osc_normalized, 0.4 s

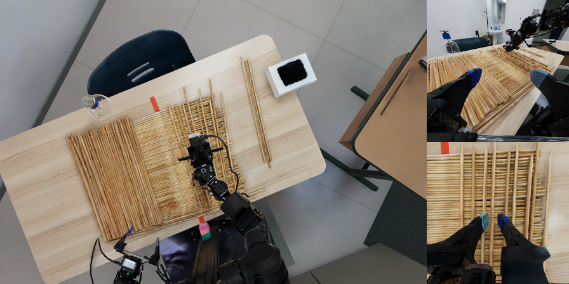R 389 -111 42, 63 -10 -77, -13 -99 2, 14. L 151 188 135, 72 -70 3, -70 -72 3, 91. Camera 314 -139 1356, 4 -2 -100, -39 -92 0

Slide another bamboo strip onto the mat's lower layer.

[-0.001, -0.003, -0.011, 0.000, 0.000, 0.000, 0.72, 0.000, 0.000, 0.000, 0.000, 0.000, 0.000, -1.00]
